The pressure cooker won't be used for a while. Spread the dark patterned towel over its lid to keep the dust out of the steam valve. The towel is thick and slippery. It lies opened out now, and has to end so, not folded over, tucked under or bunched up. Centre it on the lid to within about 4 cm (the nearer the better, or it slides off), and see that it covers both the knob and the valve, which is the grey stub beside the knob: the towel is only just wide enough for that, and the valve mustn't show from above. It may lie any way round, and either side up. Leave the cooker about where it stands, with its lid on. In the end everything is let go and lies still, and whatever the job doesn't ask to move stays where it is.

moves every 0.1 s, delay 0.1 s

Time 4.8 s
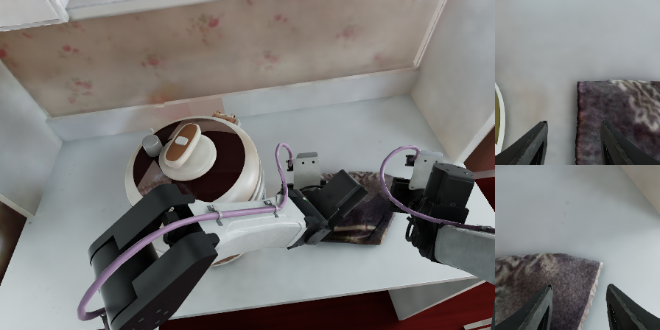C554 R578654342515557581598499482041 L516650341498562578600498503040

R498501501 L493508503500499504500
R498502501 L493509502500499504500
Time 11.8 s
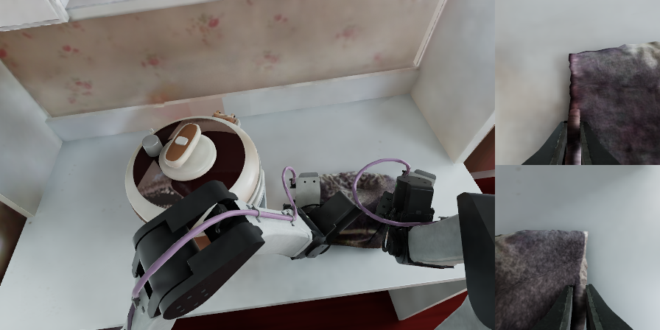C554 R579668338537563568587501452009 L517669340499565576600502500009

R489459516510500514492 L518453510505496477492
R490462519512499511492 L519453512507496479492
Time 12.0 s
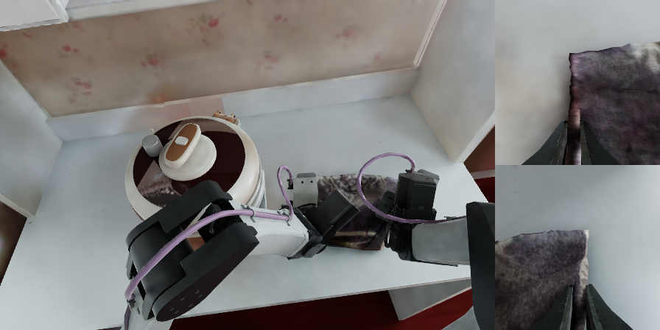C554 R579667336535567566586505449009 L517669338501568573600499500009

R491466521513497508492 L519453515509496480492
R491470523513497506492 L519453517511496481492
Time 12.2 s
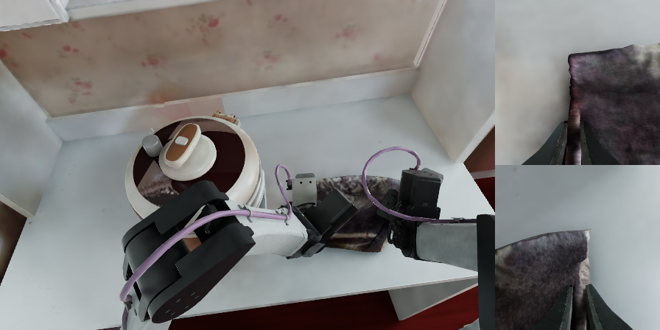C554 R578666335533569564585508447009 L516669337502570571600497500009

R492469524514496504492 L519453518511495481492
R492467525514496503492 L520453519512495482492
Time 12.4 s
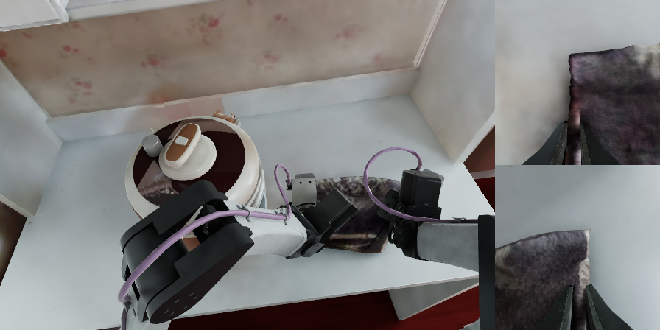C554 R578666335533570563584508447009 L516669337502570571600497500009

R492467526515496503492 L520453519512495482492
R492470524514496503492 L519455519512496483492
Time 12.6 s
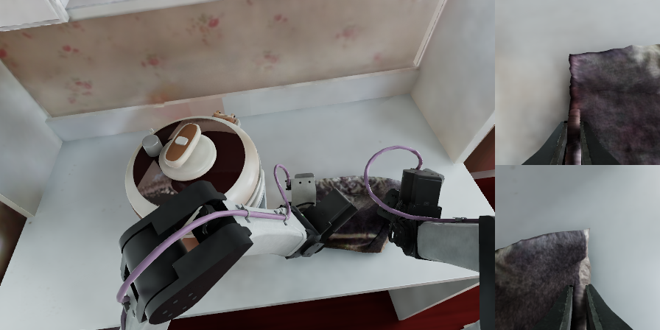C554 R578664337532568566584511448009 L516667337503570572600495502009

R493477519511496502492 L519459517511497485492
R496486511507498501492 L516469515509498488492
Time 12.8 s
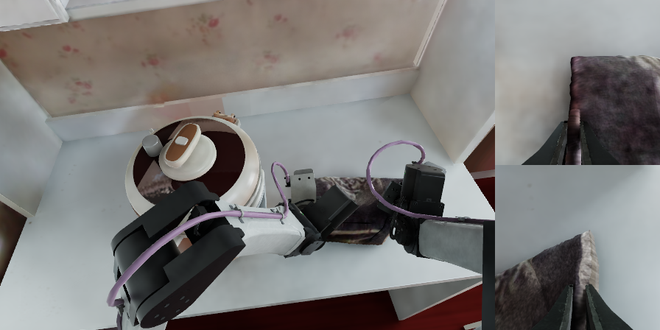C554 R577661339530565570585515450009 L518664338505568573599490502009

R498494505503499500492 L512481512507498492492
L506492508505498496492
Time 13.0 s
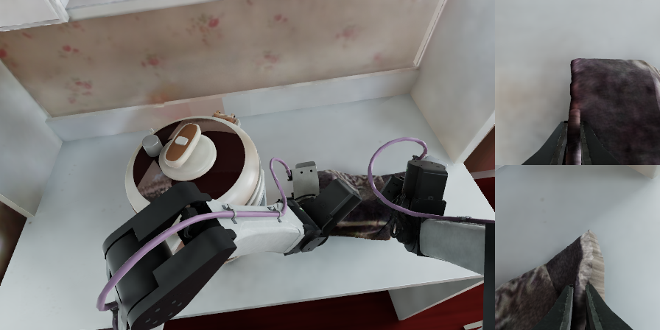C554 R577658342529562573586517452009 L520659340509565576599484502009

R499502498 L501498505503498498492
R499503498 L499500503
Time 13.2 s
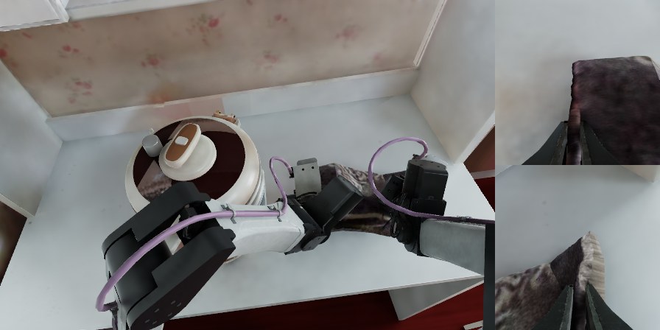C554 R577657342529561574586518452009 L522657341511563577598480502009

R499503497 L497503501
R500503497 L496505500500499503492
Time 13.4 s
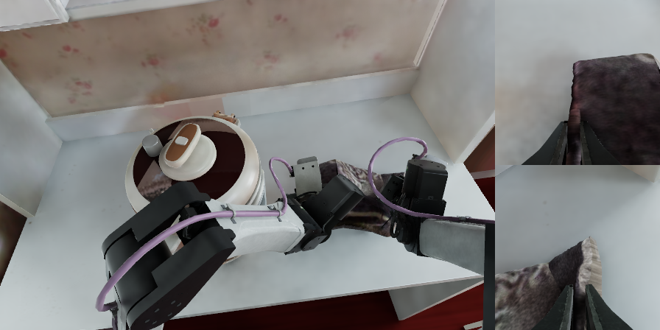C554 R577657342529561574586518452009 L522656342511561578598478503009

R500503497 L496505499499500503492
R500503497 L496506499499500503492
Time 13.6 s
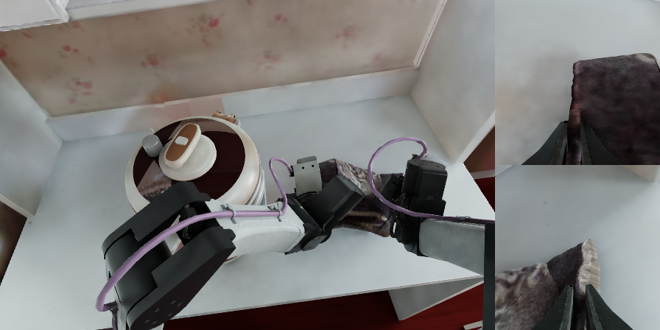C554 R577657342529561574586518452009 L522656342511561579598478503009

R500503498 L497506499499500503492
R500503497 L497506498499501503492
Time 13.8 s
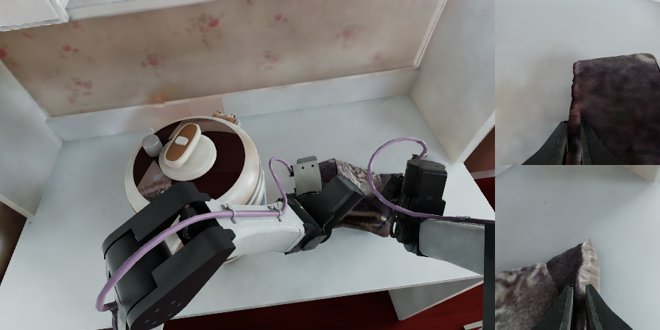C554 R577657342529561574586518452009 L522656342511561579598479503009

R500503497 L497506498498501503492
R500503498 L498506498498501503492
R500502498 L498506498498501503492
R500502498 L498505498
R500502498 L498505499
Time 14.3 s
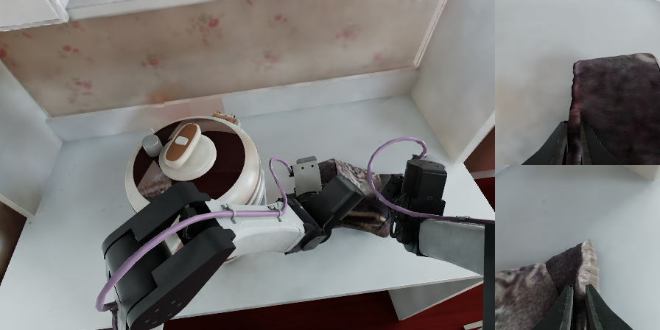C554 R577658342529561573586517452009 L522656342510561579598479503009

R500502499 L499504499
L499504500
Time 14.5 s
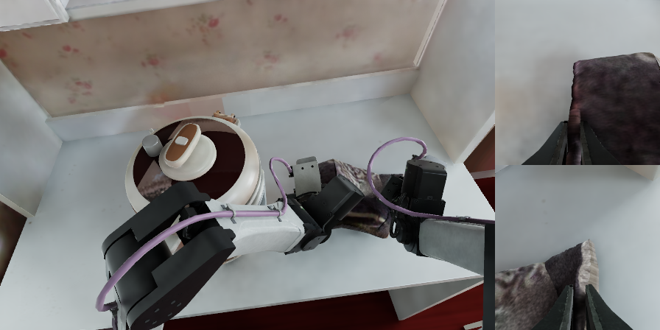C554 R577658342529562573586517451009 L522656342510561578598480503009

L500503500
hold
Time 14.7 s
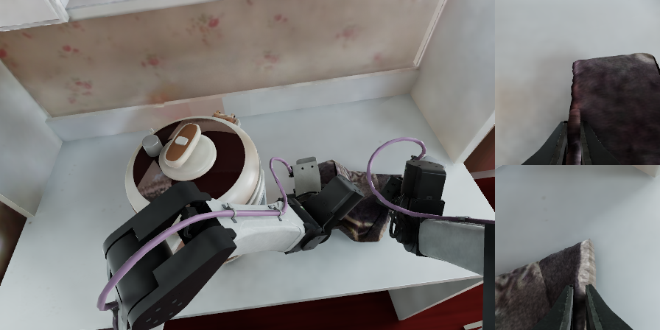C554 R575659341527563572586517452009 L522657342510562578598481503009

R507495502503502498492
R508494503503503498492
